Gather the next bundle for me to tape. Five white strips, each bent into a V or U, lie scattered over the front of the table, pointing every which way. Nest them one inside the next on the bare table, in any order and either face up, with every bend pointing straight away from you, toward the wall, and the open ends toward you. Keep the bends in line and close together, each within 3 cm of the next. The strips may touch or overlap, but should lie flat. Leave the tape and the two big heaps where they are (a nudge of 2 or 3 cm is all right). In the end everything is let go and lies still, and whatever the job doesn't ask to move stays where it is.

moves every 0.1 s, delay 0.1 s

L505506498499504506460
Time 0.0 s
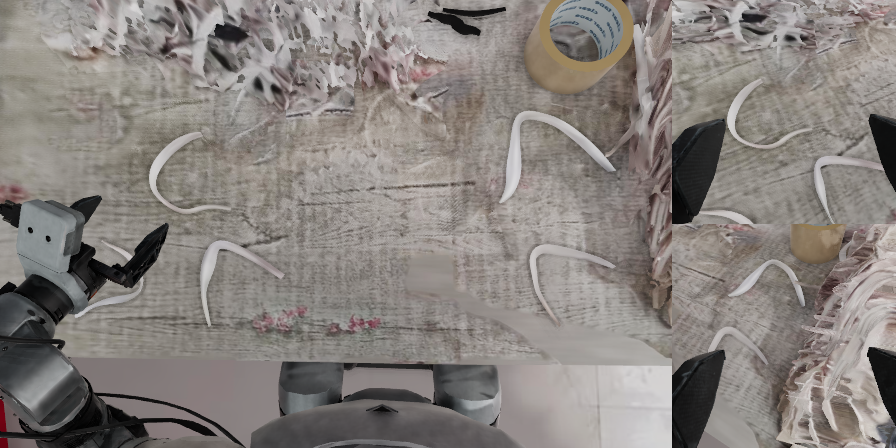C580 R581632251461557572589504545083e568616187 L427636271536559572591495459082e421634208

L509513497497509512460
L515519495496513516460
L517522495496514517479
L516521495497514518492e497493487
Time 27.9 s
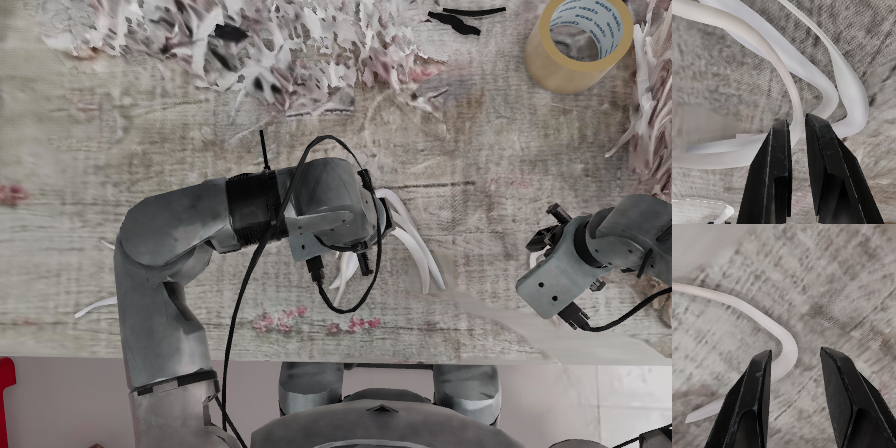C580 R542671259477597495431488572027e570595232 L494669270518598504474501597007e450607261

R503514503 L499512502
R502514502 L499512502
R503510502 L499508503
R503506502502500499493 L499505502
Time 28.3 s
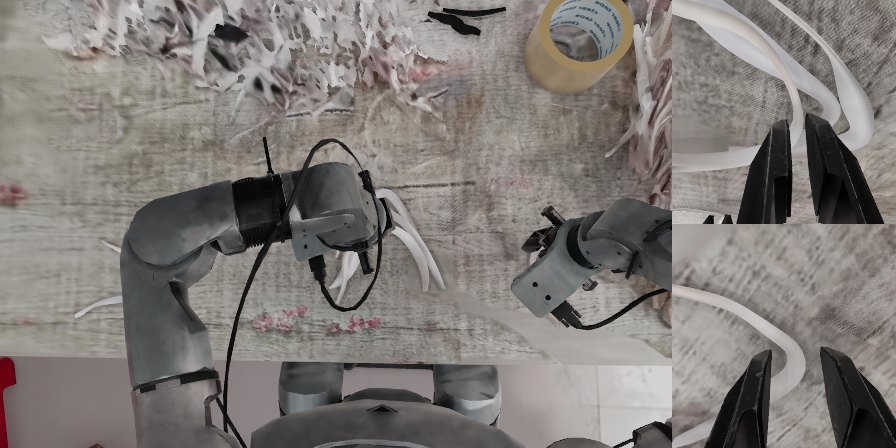C580 R542675260477597495432488572027e570598234 L494673270518598504474501597007e450609260

R503503502502499499493 L499503501
R502503502501499499475 L500502501500500501514
R502502501501500500478 L499502502500500501506
R501502501501500500491 L499501502
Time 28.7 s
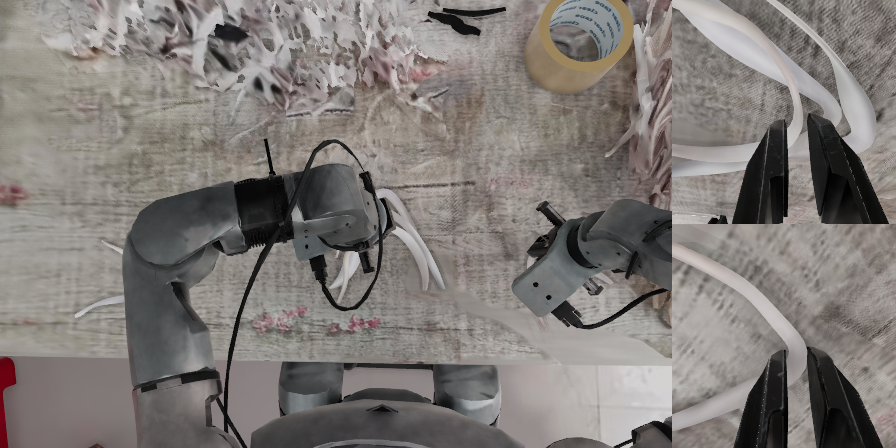C580 R543675260478597495431487571010e570598234 L494674270518598503474502597014e450609260

R501502501501500500491 L498500502
R501502501501500499491 L499500502
R501502501
R501502501
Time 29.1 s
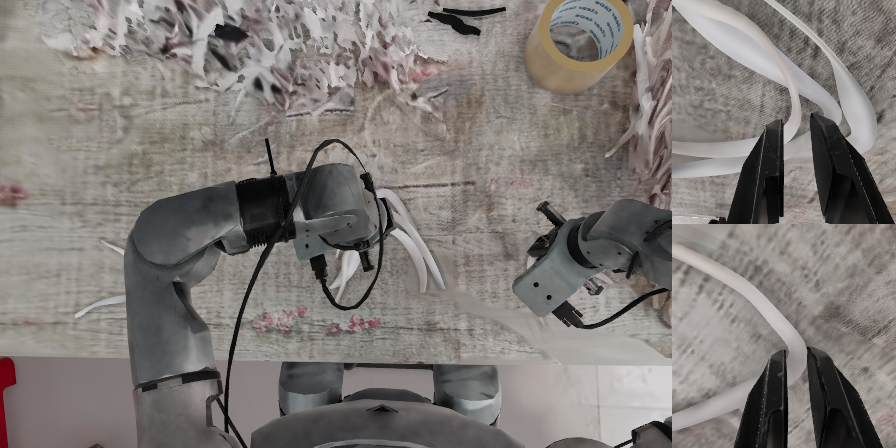C580 R543675260477597496431487571010e570597234 L494674270517598504474501597013e451609260

R501485501 L500486500
R501468501 L500472500
R499471500 L501476498
R495486499 L502488496e499489501
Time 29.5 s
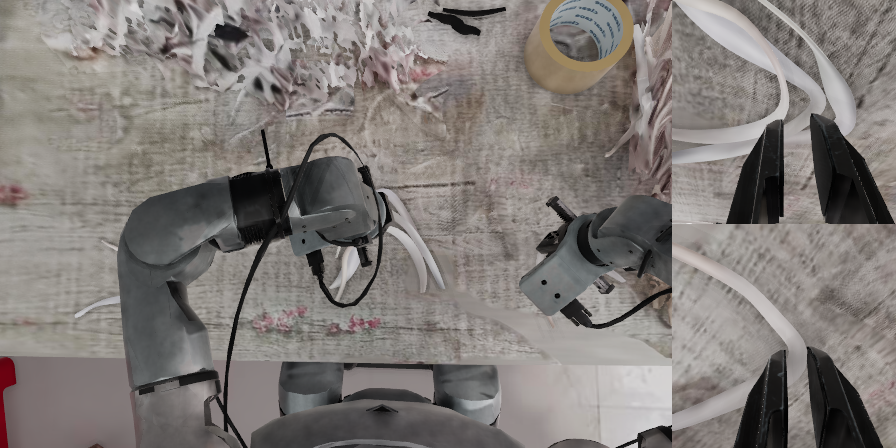C580 R544668261479598497432488572010e571595232 L493667271517598505474499597013e450606261

R496497499 L501497497e500494500
R498498501
R498498501 L500500498
R498498501
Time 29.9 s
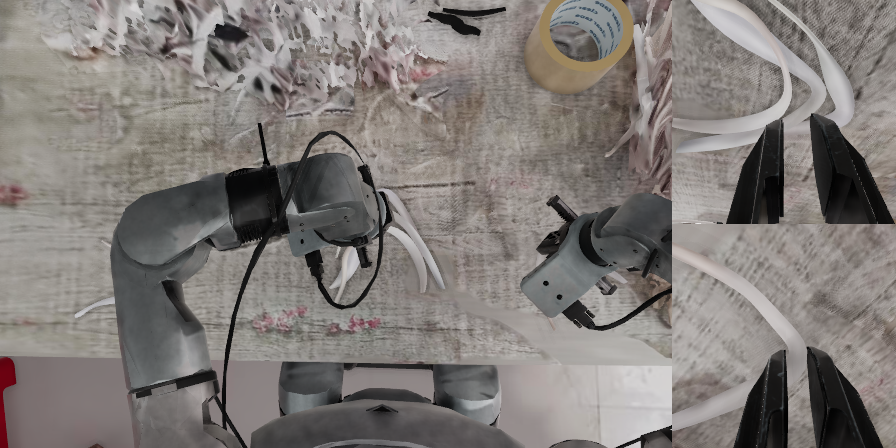C580 R544668260479598496431488572010e571593231 L493667271517598504475500597013e450604261

R499498501
R500499502
R501499501
hold
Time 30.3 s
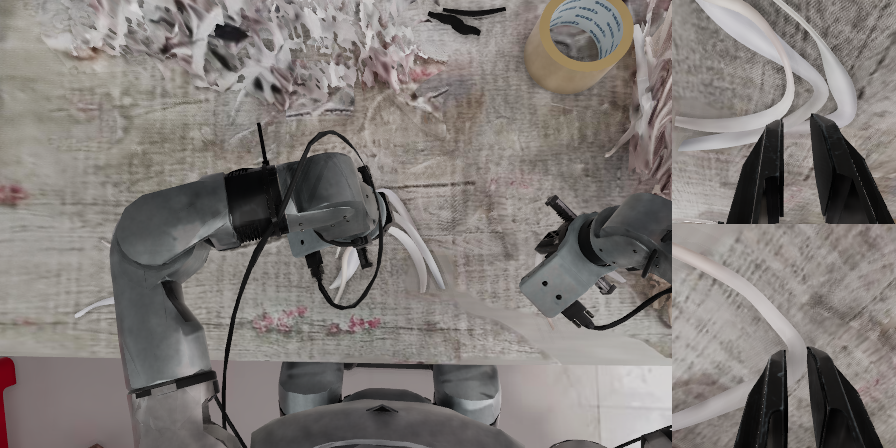C580 R543667260478598497431487571010e571593231 L493667271517598504474501597013e449604261

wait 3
R491496500500502500491 L487495498499492499515
R482491501500505500491 L473489496497485499515
R483492500500505501491 L478490494496487498508
R481495500500504500491 L478494489495490498500
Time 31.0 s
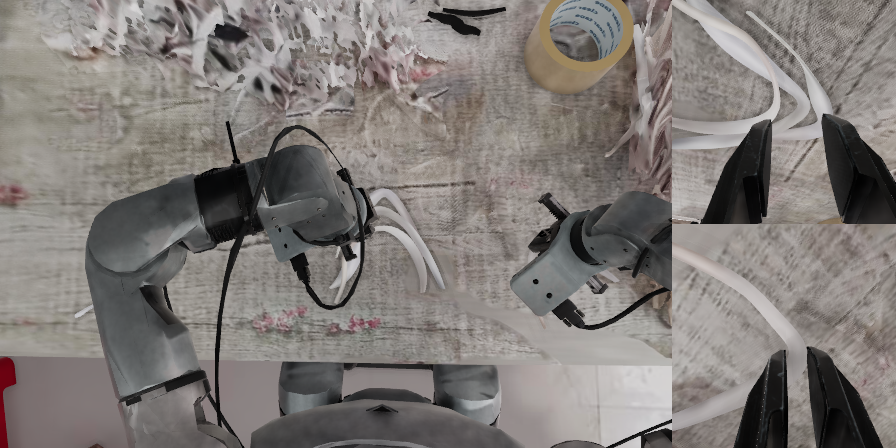C580 R539665261478598498433487573010e570593232 L486664271517598505461502592027e442602258

R478496500500504500491 L472495489496489498500
R473495501500504500491 L463494490496486498500
R480497500499503500491 L477496491496492498500
R482498500499503500491 L477498491496492498500
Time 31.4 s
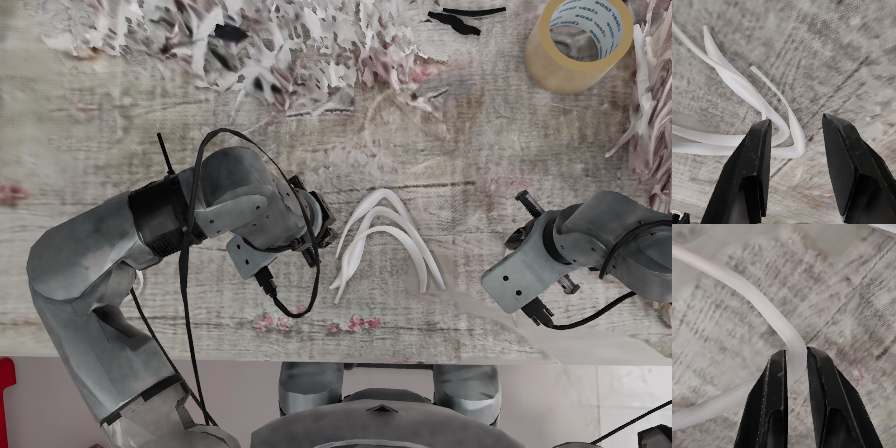C580 R532664261478598499437487576010e569593235 L474661269518598505448505585027e432600253

R480499500500504500491 L472499490496490498500
R476498500500504500491 L462498491496487499500
R483498500500503500491 L476499493497492499500
R484499501500504500491 L475500494497491500500
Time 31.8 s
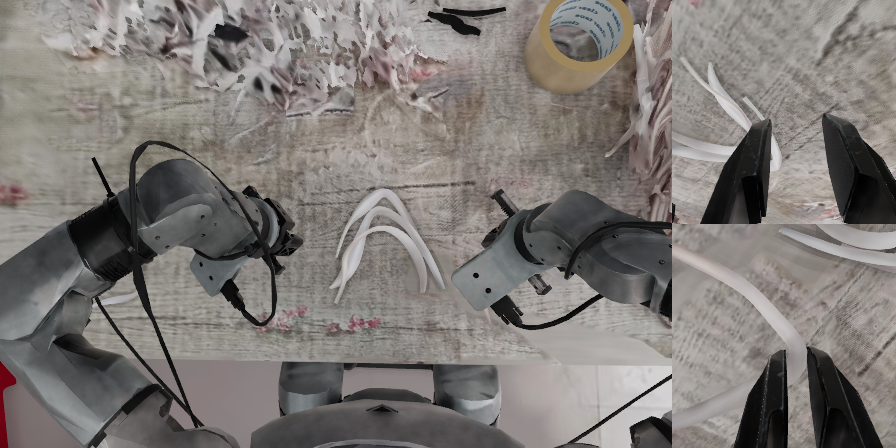C580 R525663262478598499440488579010e567594239 L464660267519598503437510577027e424599246

R481499501500504500491 L469501492496487499500
R480499501500504500491 L466501492497486499500
R480499502501505500491e491511511 L466501492496485499500
R479499502501506500491e489513512 L465501492495484499500
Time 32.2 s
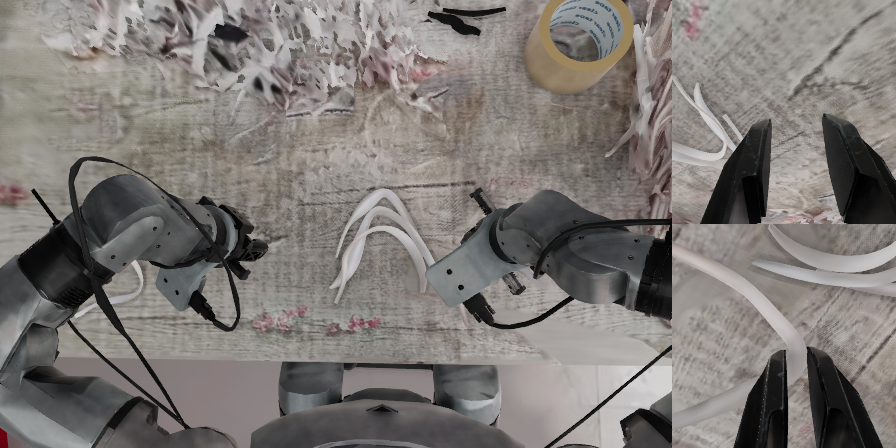C580 R519663262478598500444488582010e564596243 L453660264520598502425514565027e418597238

R483499501501504500491 L473502494496487500500
R485499502501505500491 L472503494496485500500
R483500501501505500491 L469503493494482499500
R480500501501506500491 L463504492493478500500
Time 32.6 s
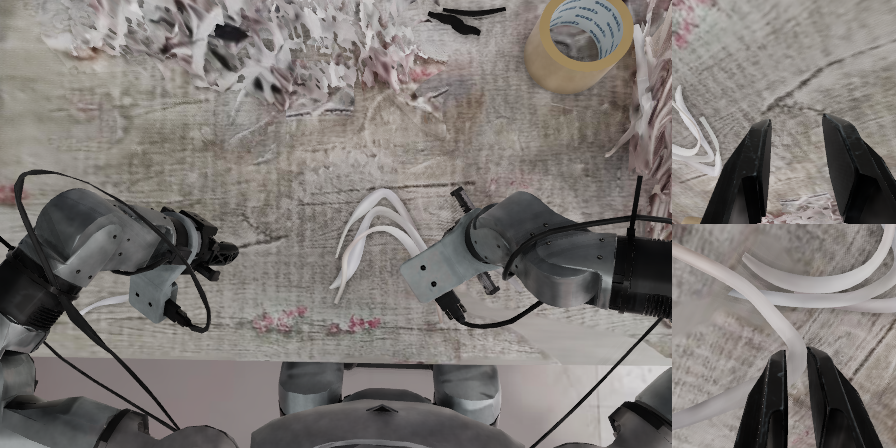C580 R513663262479598501449488585010e560600247 L442659263521598502414518548027e416595232

R481500502501507500491 L465505491493478500500
R483500503501507500491 L468505490492477500500
R484499504501507500491 L470505490492476500500
R486500504501507500491 L474504490492476499500
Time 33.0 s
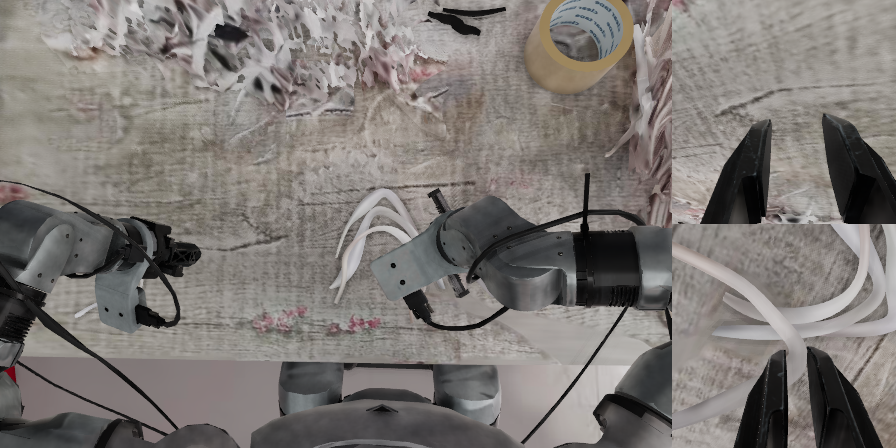C580 R506664262479598501455489589010e555603251 L431660262521598501405520523027e414594228

R488500504502507500491 L475504490492476499500
R489500504502507500491 L477505491491476499500
R490501503501507500491 L479505491491476499500
R490501503501507500491 L481505491491476500500
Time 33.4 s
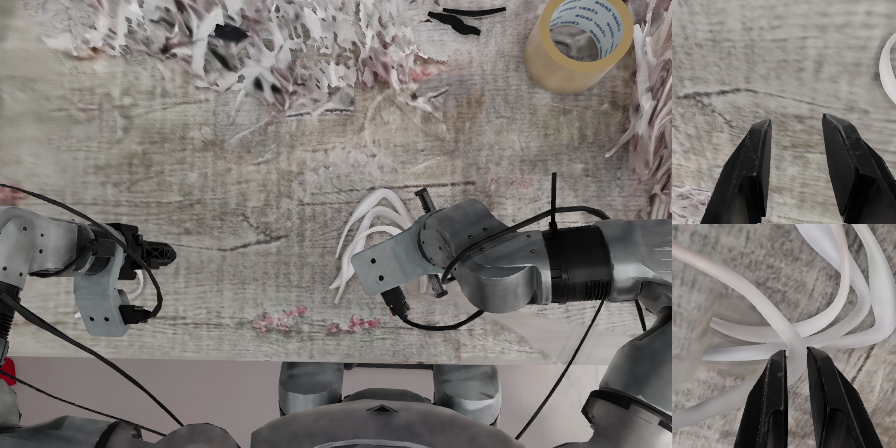C580 R502664263480598504462489592010e551606253 L423660261521598500403521494027e414595227

R491501503501508500491 L483505490491476499500
R491501503501508500491 L486505491491476499500
R492501503501507500491 L486505491491476499500
R493501503502507501491 L488505492491476499500
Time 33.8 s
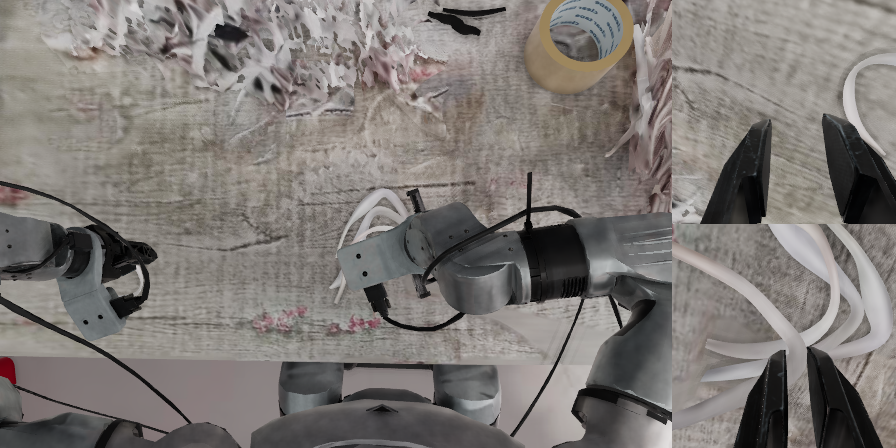C580 R499665263480598505470489595010e547609254 L418661259522598499408520466027e414596228

R494501503502507501491 L488506491491476499500
R494500502501507500491 L490505492491476499500
R494500503501506500491 L491505492491477500500
R496500503501505500491 L494505494493484500500
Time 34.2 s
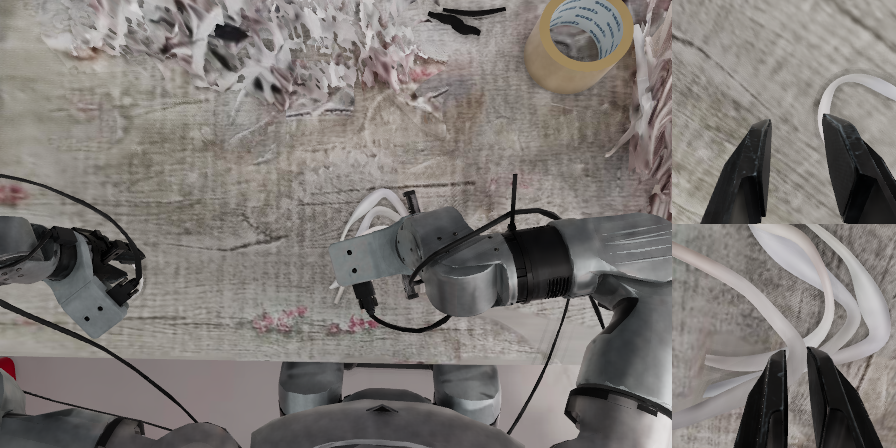C580 R498665263481598507477489597010e544612255 L414662258522597496421516440027e414597229

R496500502501505501491 L495504494494484500500
R495500501501505501491 L493505494493481500500
R496500501501504501491 L494504495494484500500
R495501502502504500491 L493504495494483500500
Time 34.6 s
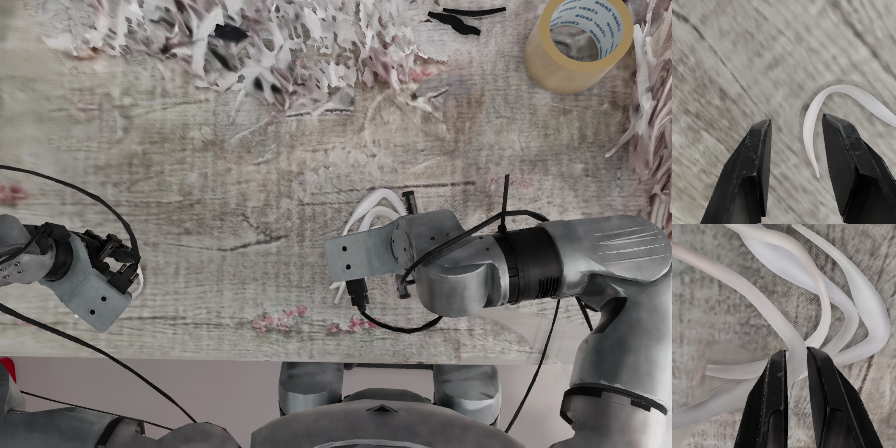C580 R497666263481598508483489598010e542615255 L413662258523597495434512426027e414597229

R494502502502505500491 L493505494492481500500
R495501502501504500491 L495504495494484500500
R498500503501503500491e497497502 L495504494491471502500
R498499503e499494503 L497503494487456503500
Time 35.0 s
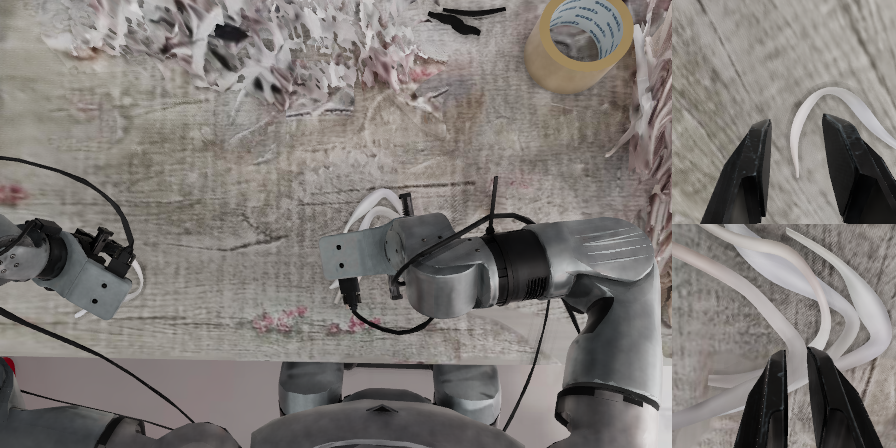C580 R496667264482598510488488599010e540616255 L411663257523597494451507413027e414597227

R498499500 L499503494484443503500
R498500500 L501504494482440502500
R498499501 L500505493482440503500
R498499501 L499504493482440503500
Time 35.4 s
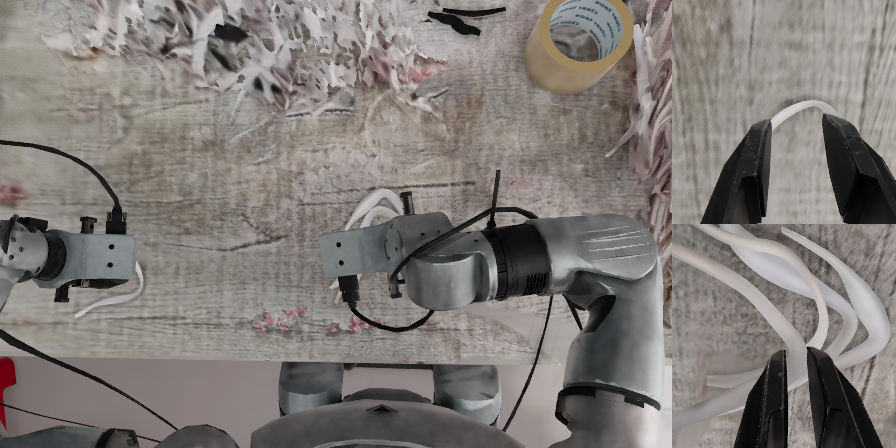C580 R496666263482598509488489599010e540615255 L411663257524597494517490402027e413594223

L498503493482440503500
L498502494483440503500
Re500491503 L499502495483440504500
Re501490503 L499502495482440504500
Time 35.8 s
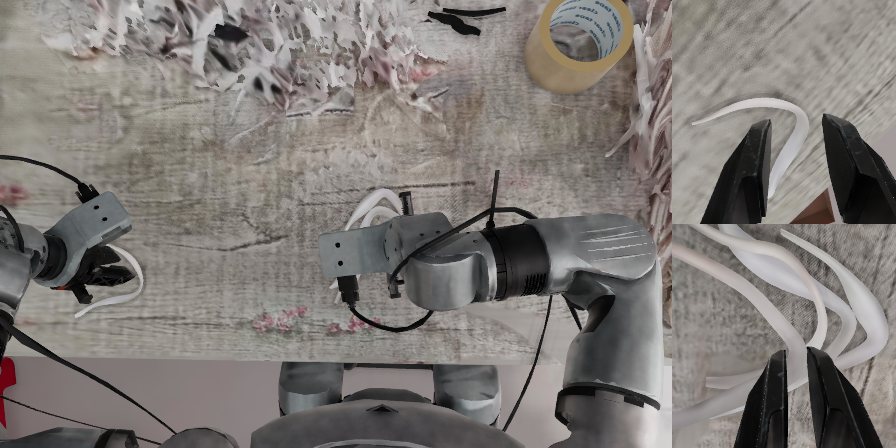C580 R495666265482598512488486598010e540614255 L412663257524597494577477440027e414594224

R500501496 L499502494482440504500
R501502498 L498501494483439504500
L499500495484440503500e503514514
L500500495483440502500e502517513
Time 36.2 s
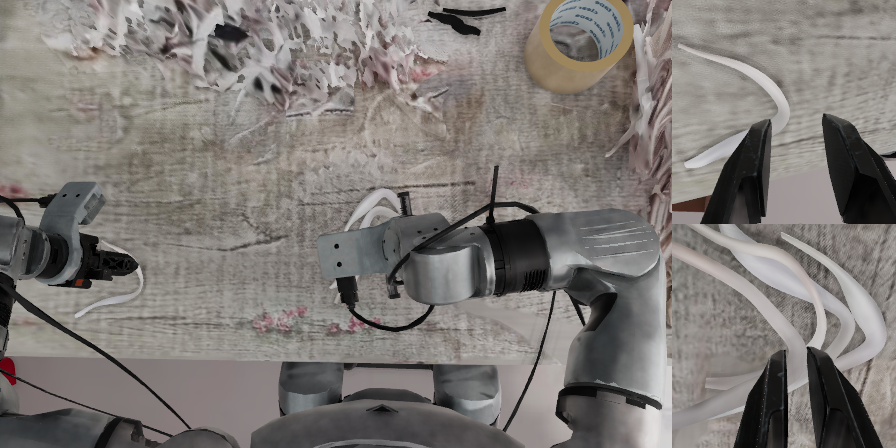C580 R495666264482598510487488598010e540612256 L411664256523597492597478511027e415596230

Re501491502 L502498498490461500500
Re501492502 L505495503497482498500
L500499498499496500500
L497502495
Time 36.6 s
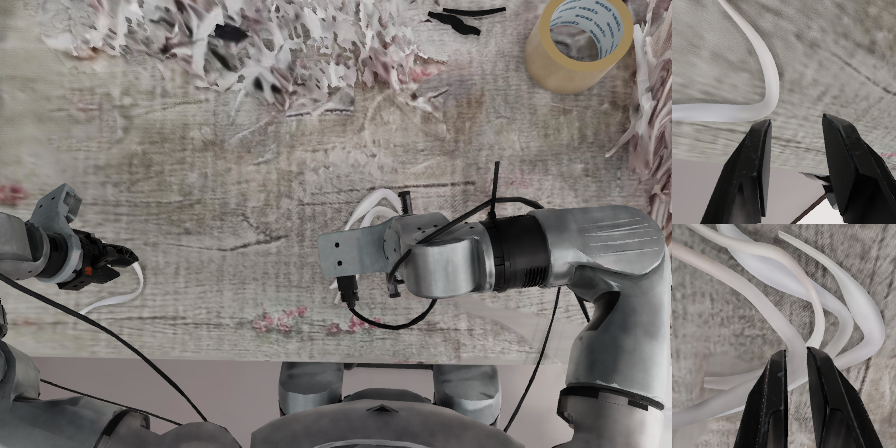C580 R495666264482598510488488599010e540611256 L412663257525597492588481543027e415599233

L498502496
L497502495
L497502497
L498501498
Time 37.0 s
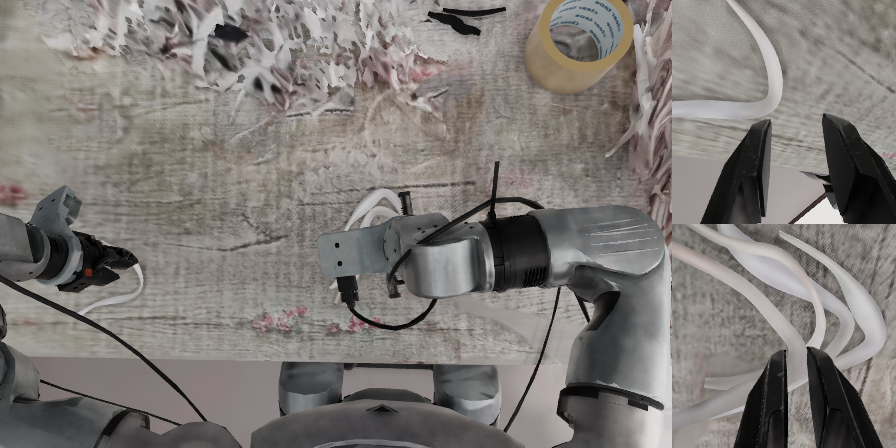C580 R495666264482598510488488599010e540611256 L412663256525597492588481543027e415599232

L498501499
hold
hold
hold
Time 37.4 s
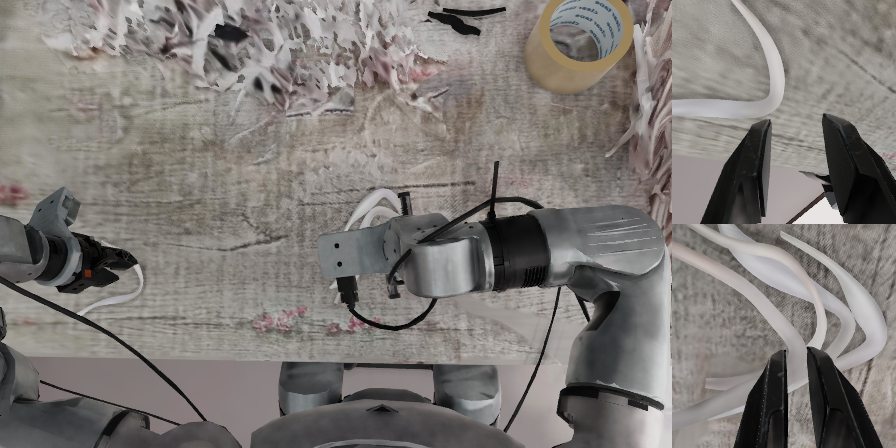C580 R495666264482598510488488598010e540611256 L412663256525596492588481544027e415599232

hold
L499508499
L497516499
R497508501 L496521500500499500500
R493517502500499500491 L495521501
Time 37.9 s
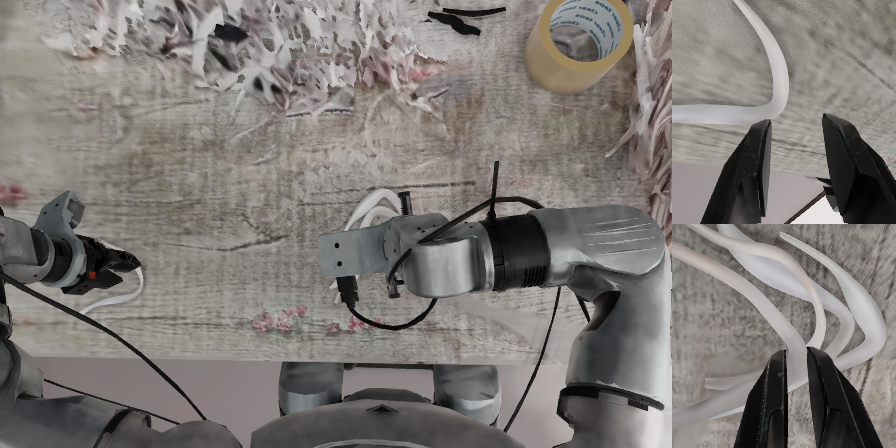C580 R495667264482598509488488599010e540611256 L412668256526596491588481544027e416601233

R494520502e494503500 L496520501
R497518501 L497519501
R499513499 L497514500
R499509499 L497509500
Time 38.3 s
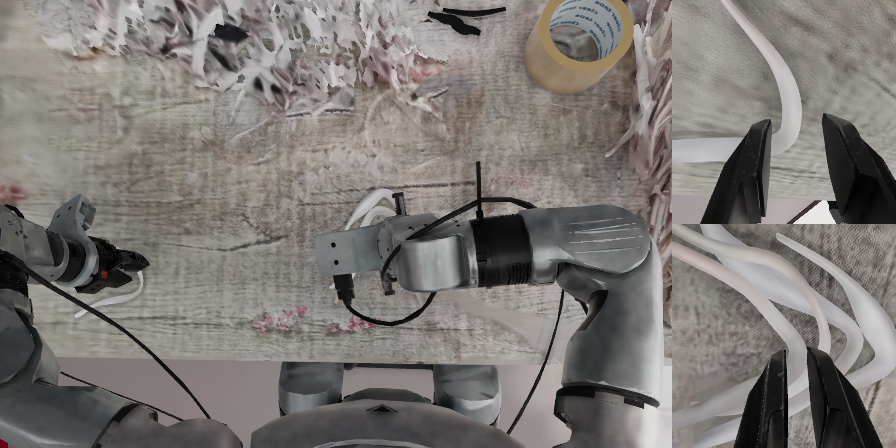C580 R494673265482598510487487598010e538612256 L411675256526596492587480545027e416605235

R499506498 L497505500500500501493
R499504499 L498505499499501501493
R499502499500499501514 L499504499499501501476
R499502499500499501506 L500504500500501501480e500506499
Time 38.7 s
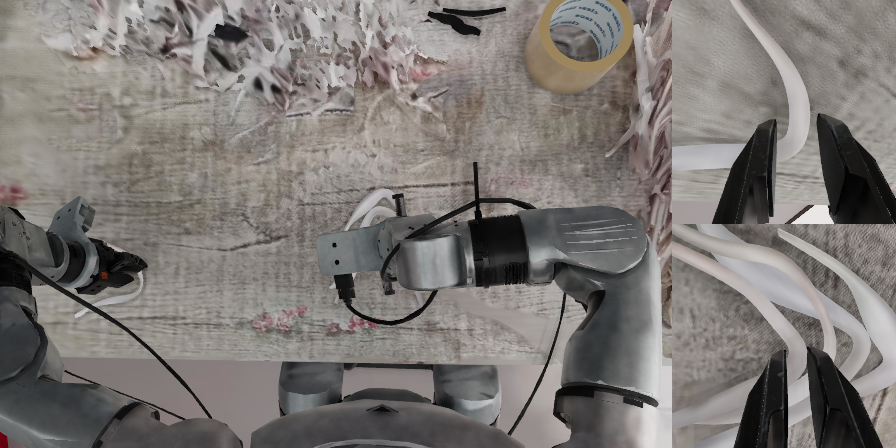C580 R494674264482598510487488598012e538613256 L410675255525597492587482546012e417606235

R499502498 L503503501500501500490e500506499
R499501498 L503503502500502499490
L503503501500502500490
L503503501
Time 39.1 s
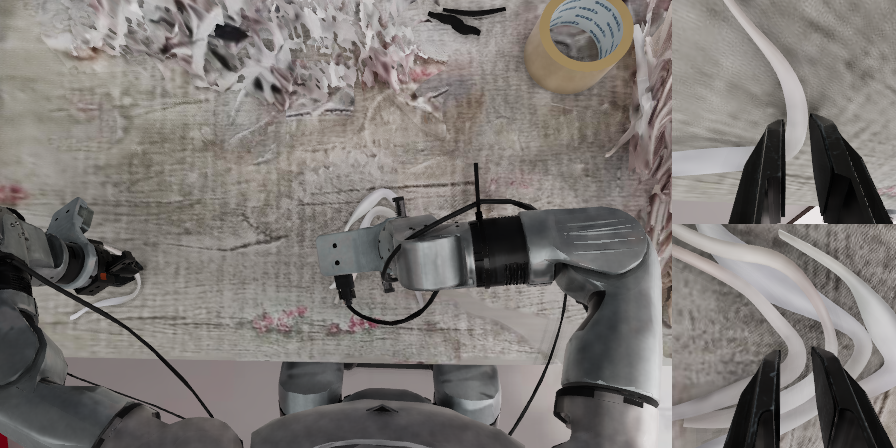C580 R494674264481598510487488598016e538613256 L410675255525596492587481546012e416606235

L504503502
R499486499 L503486501
R500472500 L503469501
R500476499 L504473501
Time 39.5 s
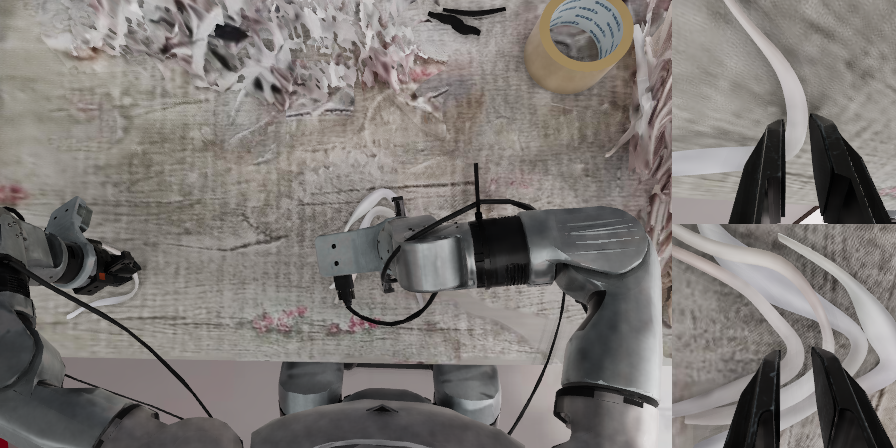C580 R493670265481598511486487598016e539612256 L410671256523597493588482545012e416605234

R501488499 L503487499
R501497498 L502497499
R500498499 L501498501
L501498501
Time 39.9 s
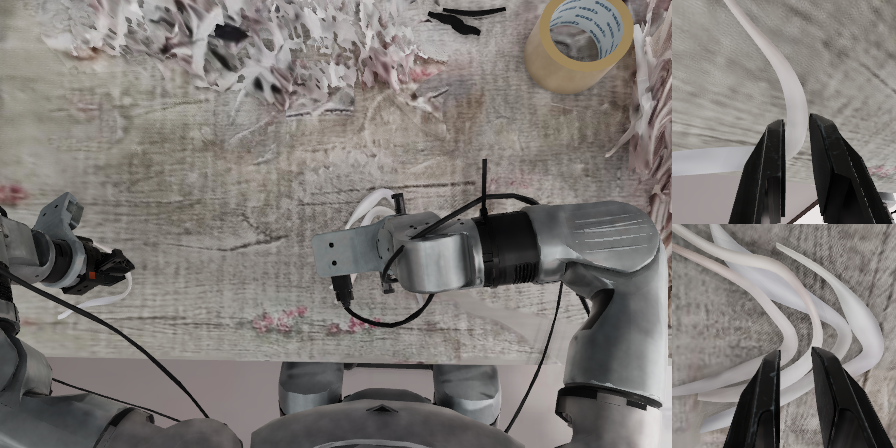C580 R493668264481598510486487598016e539610257 L410668255524597491587482545012e415602233

L501498502
L501498502
hold
hold
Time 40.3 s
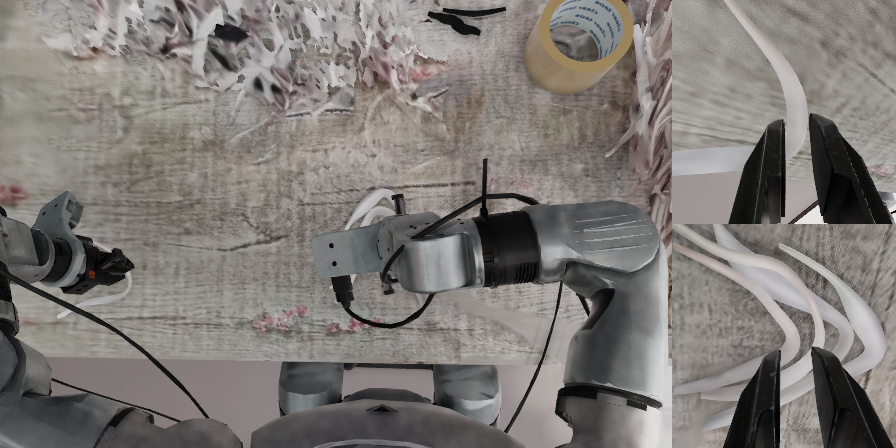C580 R493667264481598509486488598016e539610257 L410668256524597492588482545012e415602233

hold
hold
R507496501500500499540 L504497510500509500490
R514491501500499499540 L509494519500517500490
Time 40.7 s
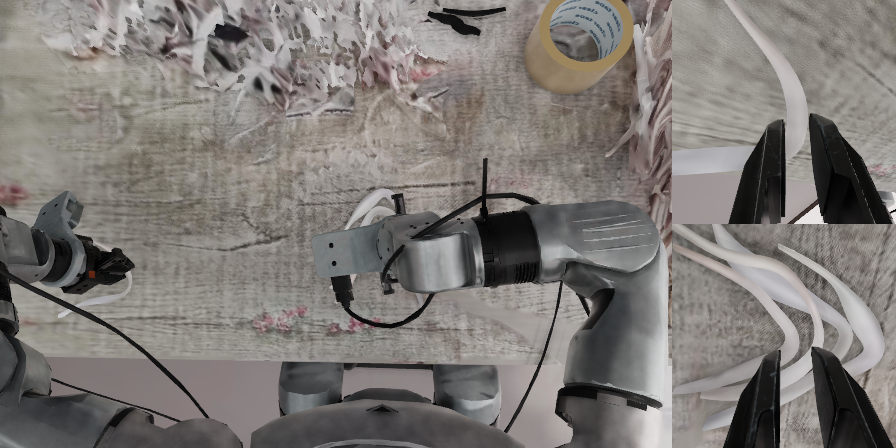C580 R494667265481598510487487598029e540608257 L412667258527596493588479543012e416602235

R521488499500498499540 L515494521498522502490
R523489496499497499531 L520496518497522503490
R516493495498497500518 L517498511497515502490
R517495495498497500506 L521498510498516501490
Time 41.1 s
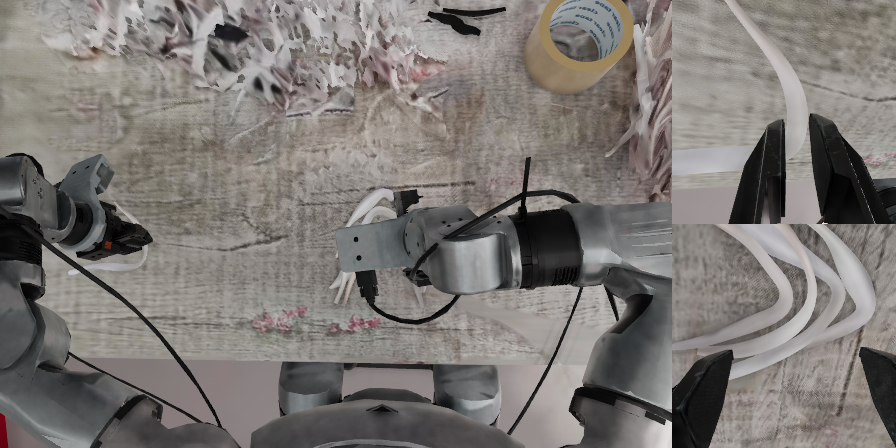C580 R502663265483598510486487598078e547604255 L419665266523596487596480520012e420602241

R520495497499497500500 L528498511499519501490
R525494499500497499500e522480489 L535498513499524501490
R524494498499496499500e521481488 L537497512500524500490e514494516
R523496496499496499500 L537497511500525500490e515492516
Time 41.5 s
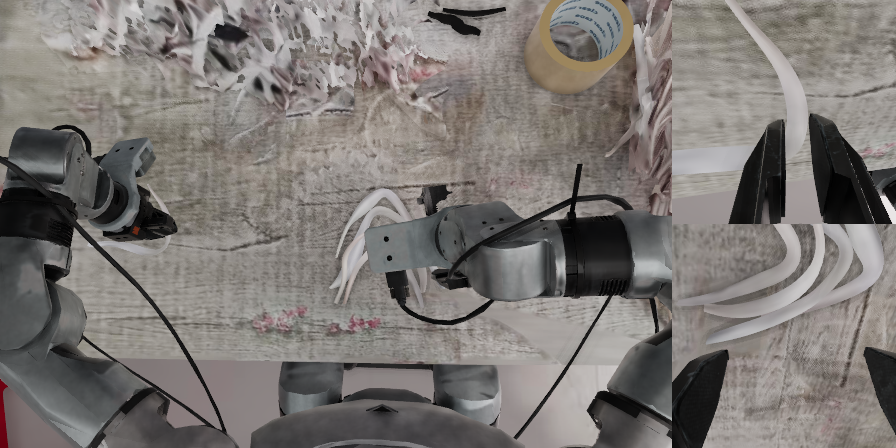C580 R511660265484598510485488598078e554598252 L429664269518597481598481496012e424602246

R522498496499496499500 L536500507499524500490
R521498497499496499500 L534502503499524500490
R520497499499496499500 L533500504500524500490
R520498498499496499500 L532499505501525500490
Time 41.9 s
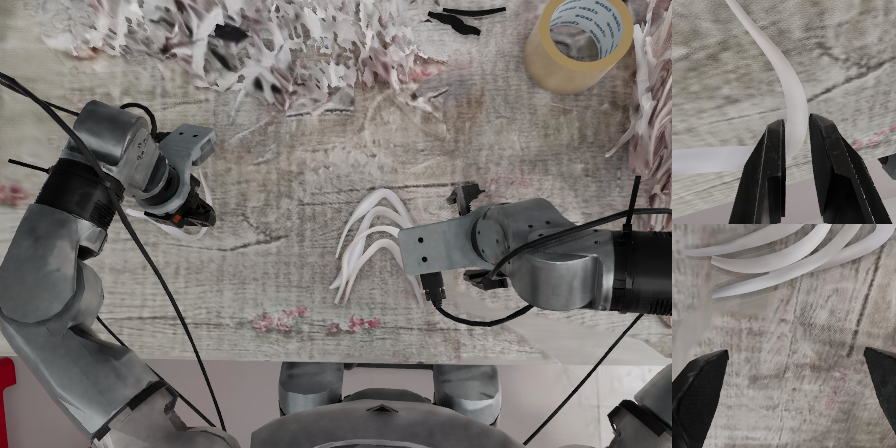C580 R519658265485598509482488598078e561593246 L441664271512596476593481469012e429600251

R519499498499496499500 L530499505501525500490
R518499498499496499500 L527499504501525501490e520489513
R518499498499496498500 L526499503501525501490e521488512
R518499498499497498500 L525501500500525500490
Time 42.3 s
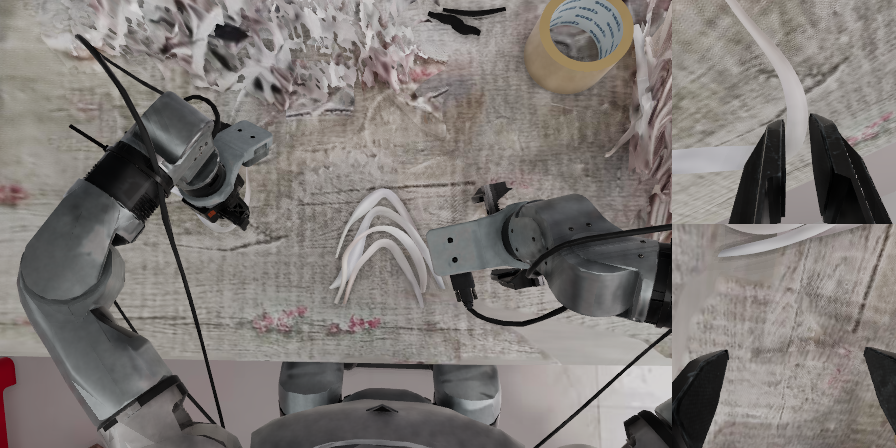C580 R526657264485599508479489597078e565590241 L451663273504597475580482442012e435598255

R517500499499497498500 L525502497499524499490
R517500499499497499500 L522500501501525500490
R516500500499497499500 L522499502501525501490
R517500500499497498500 L521500501501525501490
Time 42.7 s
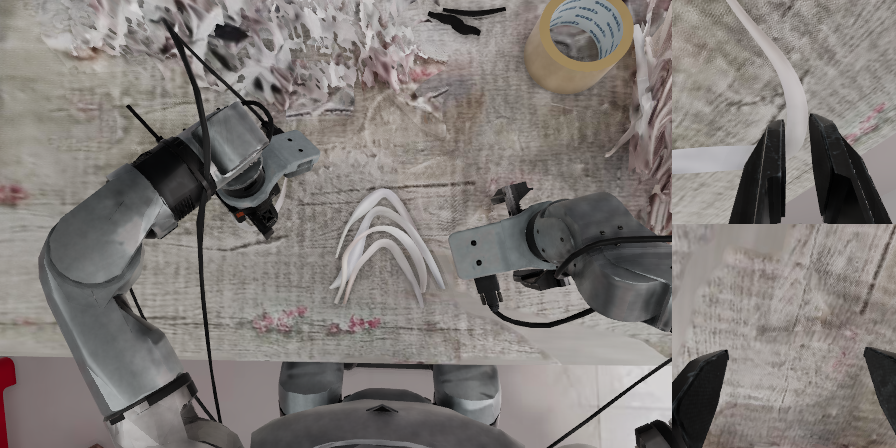C580 R531656264486599507476489597078e568588236 L459664271497596472561479423012e441596258

R516501499499497498500 L520500501501525500490
R516501499499498498500 L518499501502525500490
R515501499499498498500 L518500501502526500490
R515501498498498498500 L518500500501526500490
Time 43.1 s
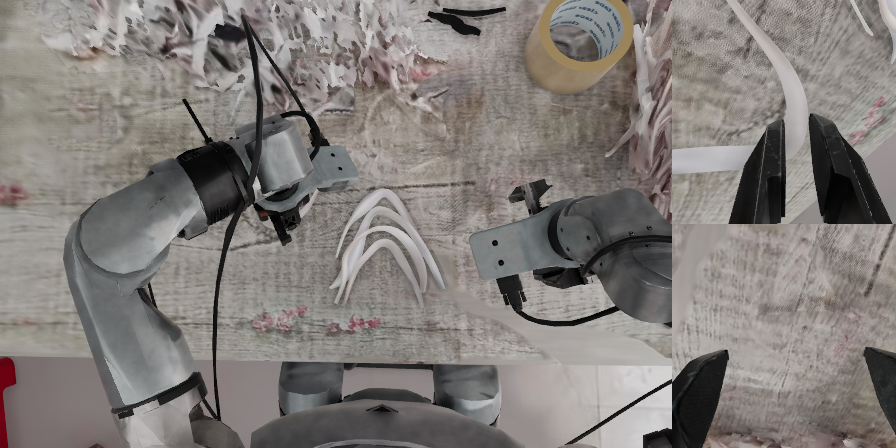C580 R536655264487599507473490596078e569587232 L465664270490596474536479409012e447595260

R515501498498498498500 L518500499501526500490
R514502498498498498500 L516499499502526500490
R514502498498498498500 L516500499502526500490
R514502498498499498500 L515500499501526500490
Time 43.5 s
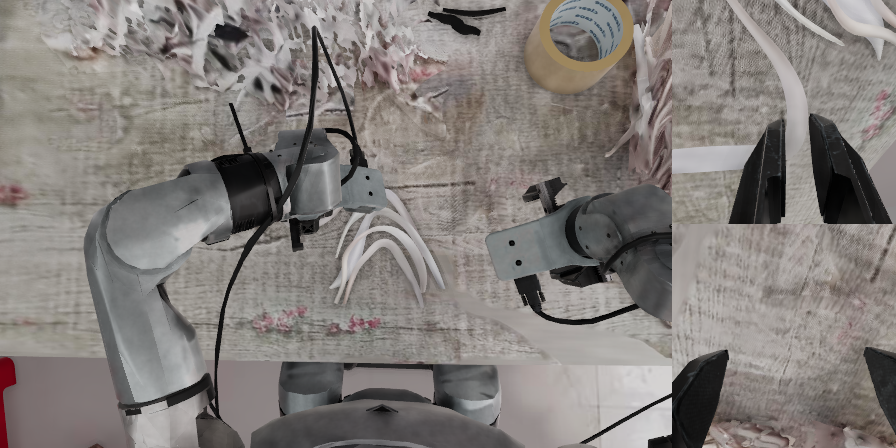C580 R540654264488599506471490595078e570587230 L470664269483596478509479403011e452593261

R514502498498499498500 L515500499501526500490
R513503497498499498500 L514500499501526500490
R513503497498498498500 L513500498501526500490
R512503497498498498500 L513500498501526500490
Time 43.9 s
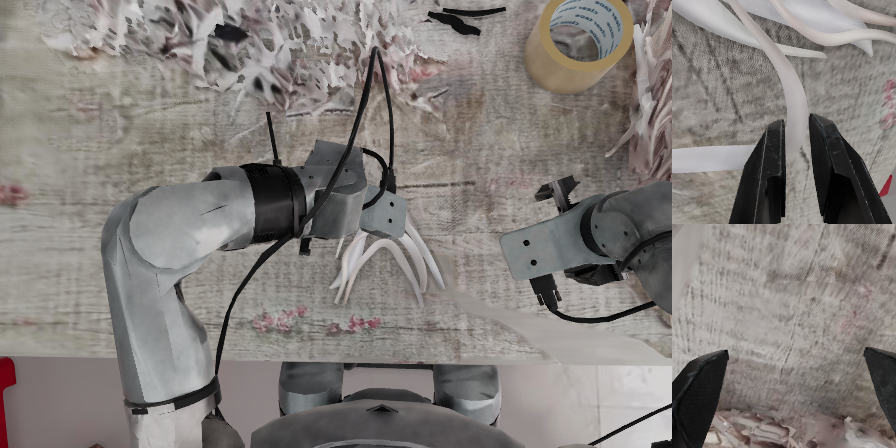C580 R543654264489599506469491594078e571586228 L475664268479596484480479404011e456592261

R512502497498499497500 L512500498501526500490
R512503497498499497500 L512500498501526500490
R512503497498499498500 L511500498501526500490
R511502498498499498500 L510500497501526500490
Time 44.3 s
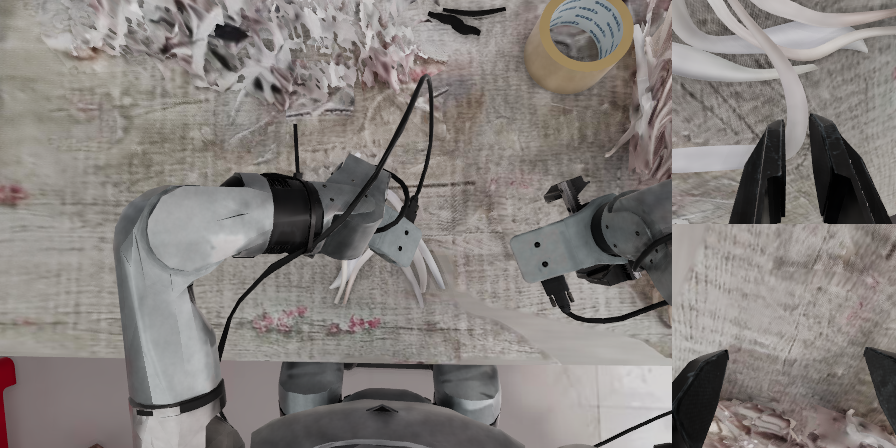C580 R546653265491599505466492594078e571586227 L478664267475596491454480414011e459590261

R511502497498499498500 L510500497501526500490e505500500
R511503497498499498500 L510501497501526500490e505500500
R511502497498499498500 L511501497501527500490
R510503497497499498500 L510501496500527500490
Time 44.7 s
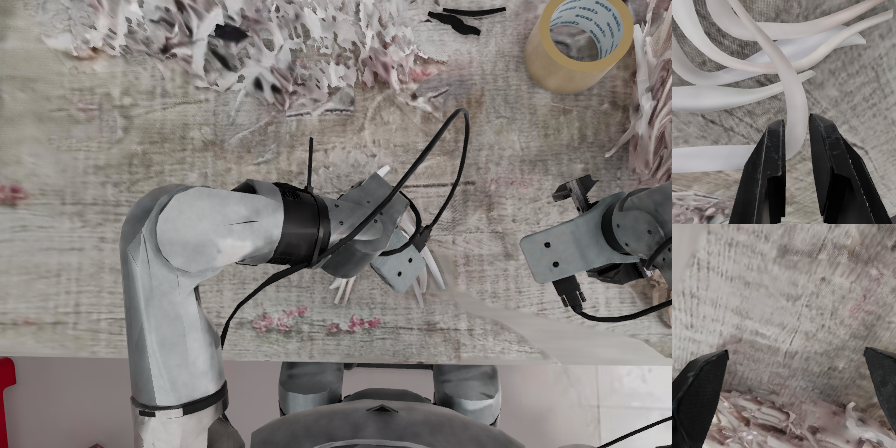C580 R548653265491600505464492593078e571586226 L481665266474597499431481430011e461589260

R510503497497499498500 L508500496500527500490
R510503497498499498500 L508501496500526500490
R509503497498498498500 L508501495500526500490
R510503497498499497500 L507501496501526500490
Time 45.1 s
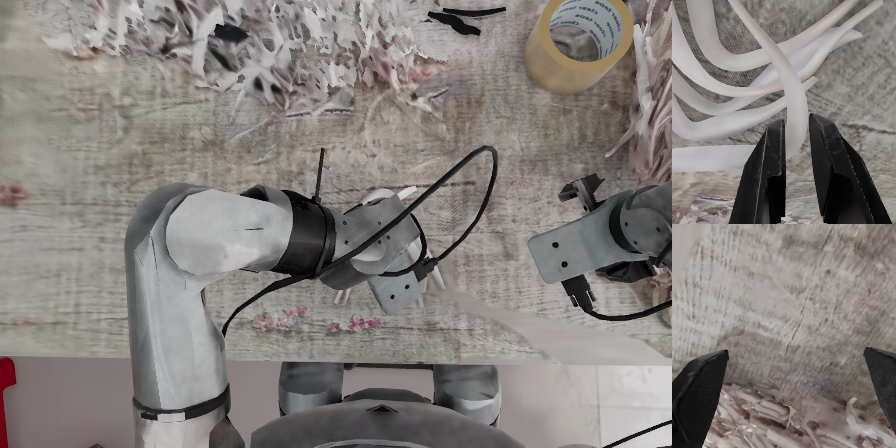C580 R550653265492600504462493592078e571586225 L483665265475597506414481453011e463588260

R509503497498499497500 L507501496501527500490
R509503497498499498500 L506501496500527501490e502500500
R509502497498499498500 L506502495500527501490e501500500
R509502497497499498500 L506501495500526500490
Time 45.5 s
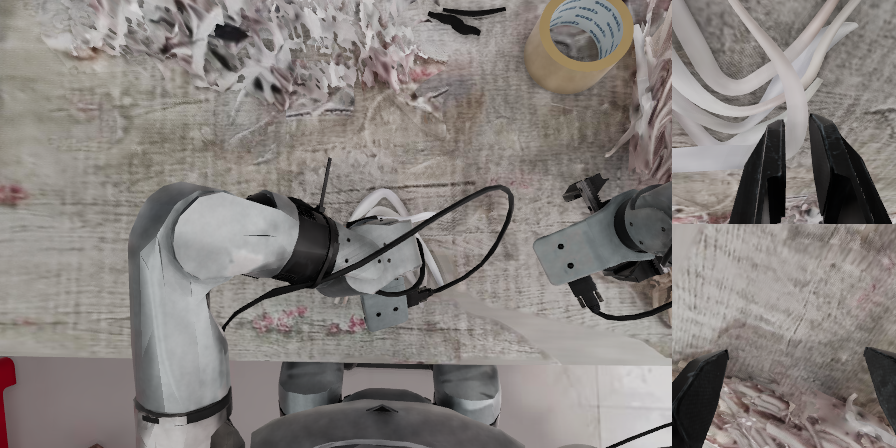C580 R551652265494600504459494591078e571586225 L485665264478597513404481480011e464587260

R509503496497499498500 L505501495500526500490
R509503497498499498500 L505501495500527500490
R508503497498499498500 L504502495500527500490
R508503496498499497500 L504502494500527501490
